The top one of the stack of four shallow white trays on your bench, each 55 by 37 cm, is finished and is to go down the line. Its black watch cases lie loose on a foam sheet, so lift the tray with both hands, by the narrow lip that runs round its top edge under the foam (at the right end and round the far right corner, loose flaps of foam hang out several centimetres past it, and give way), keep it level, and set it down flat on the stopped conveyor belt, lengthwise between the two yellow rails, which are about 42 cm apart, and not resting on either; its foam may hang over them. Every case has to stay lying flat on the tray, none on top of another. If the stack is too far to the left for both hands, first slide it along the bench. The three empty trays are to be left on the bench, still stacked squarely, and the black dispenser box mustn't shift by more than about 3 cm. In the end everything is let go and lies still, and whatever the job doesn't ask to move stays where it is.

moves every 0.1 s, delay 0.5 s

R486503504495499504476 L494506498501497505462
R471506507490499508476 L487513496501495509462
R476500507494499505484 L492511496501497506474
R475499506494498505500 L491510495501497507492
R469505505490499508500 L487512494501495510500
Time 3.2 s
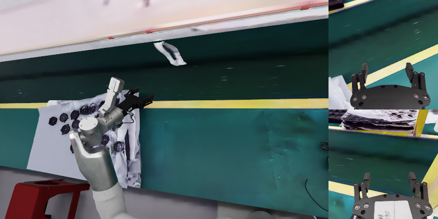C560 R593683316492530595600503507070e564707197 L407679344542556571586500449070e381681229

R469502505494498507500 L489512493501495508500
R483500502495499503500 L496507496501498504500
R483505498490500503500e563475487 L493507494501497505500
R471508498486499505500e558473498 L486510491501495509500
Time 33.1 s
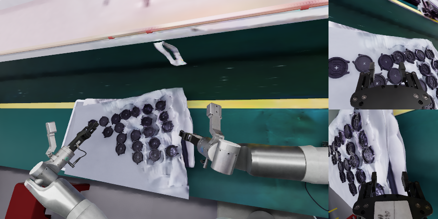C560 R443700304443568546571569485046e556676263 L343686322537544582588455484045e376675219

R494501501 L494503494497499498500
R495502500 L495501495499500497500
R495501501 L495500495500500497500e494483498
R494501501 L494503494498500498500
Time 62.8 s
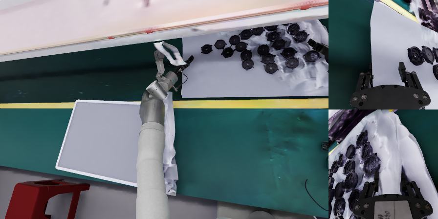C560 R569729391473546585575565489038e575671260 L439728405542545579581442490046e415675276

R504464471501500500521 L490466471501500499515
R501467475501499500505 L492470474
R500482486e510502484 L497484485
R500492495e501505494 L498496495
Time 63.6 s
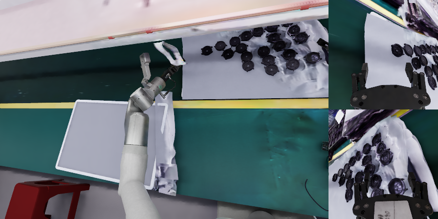C560 R572709374473545585575565489070e599671239 L432708389542544579581442489069e395681258

hold
hold
hold
hold
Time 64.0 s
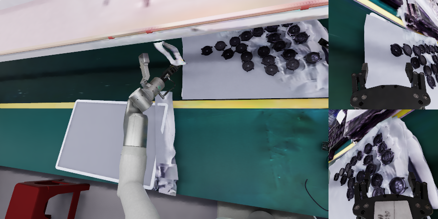C560 R573708373473545585575565489070e600672238 L431707389542544579581442489069e394681257

hold
hold
hold
hold
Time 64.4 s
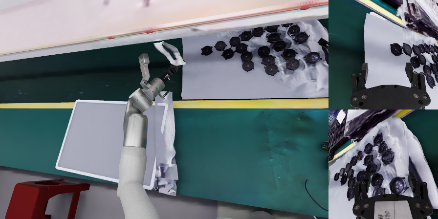C560 R572708373473545585575565489070e600672238 L431708388542544579580441489069e394681257

hold
hold
hold
hold
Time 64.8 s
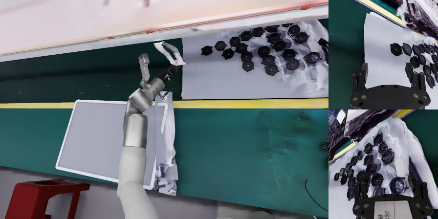C560 R572708373473545585575565489070e600672238 L431708388543544579580441489069e394681257

hold
hold
hold
hold
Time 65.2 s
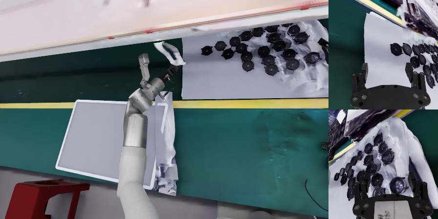C560 R572708373473545585575565489070e600672238 L431708388543544579580441489069e394681257

done
